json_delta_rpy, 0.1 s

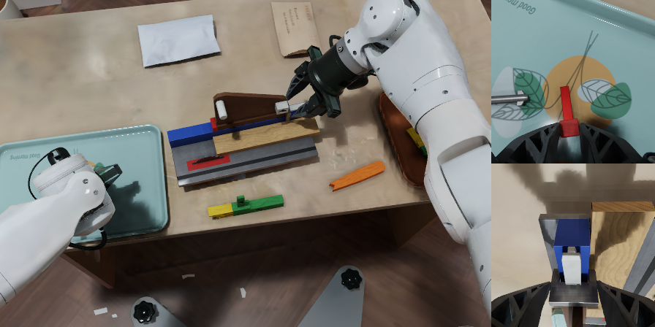R 552 -109 90, -1 58 -82, -100 -6 -4, 36. L 457 307 20, 44 23 -87, 47 -88 0, 15. Camera 87 43 824, 43 -6 -90, -14 -99 0

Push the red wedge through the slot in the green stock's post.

{"right": {"position": {"x": 0.0, "y": 0.0, "z": -0.3}, "grip": 0.00}, "left": {"grip": 0.00}}
